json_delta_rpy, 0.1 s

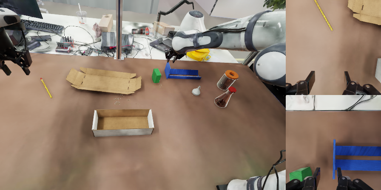R 774 -340 155, 27 0 -96, 0 -100 0, 36. L 455 390 300, 0 0 -100, 7 -100 0, 59. Camera 3 2 717, 63 -16 -76, -9 -99 13

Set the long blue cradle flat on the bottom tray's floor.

{"right": {"position": {"x": 1.0, "y": -2.1, "z": -0.5}, "grip": 0.42}}
